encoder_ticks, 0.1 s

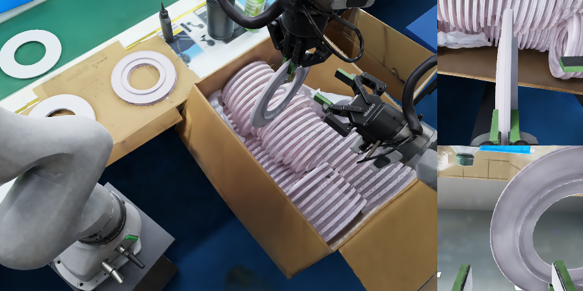R joints 2 21 13 -127 104 104 25, 515 72 257, 8 100 0, -99 8 -13, 71. L joints -72 -21 47 -125 16 110 -25, 454 146 328, 0 0 -100, -8 -100 0, 10. Camera 35 -7 863, 33 26 -91, 62 -78 0
2072,2282,2193,605,3226,3228,2336,71,1229,1813,2588,621,2232,3305,1759,10

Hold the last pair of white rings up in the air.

2073,2290,2199,618,3232,3240,2334,72,1229,1813,2588,621,2232,3305,1759,0
